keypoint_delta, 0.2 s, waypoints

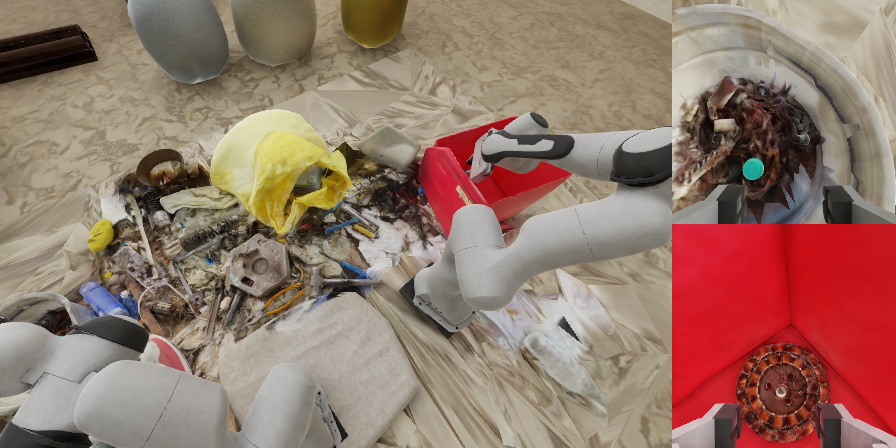R 529 859 676, -32 94 11, 34 1 94, 43. L -926 821 60, -29 95 12, -34 -22 91, 42. Camera 1051, 0 90 44, 100 0 0

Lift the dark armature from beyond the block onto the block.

R501447497500499507497498499 L530484515508506496510501486
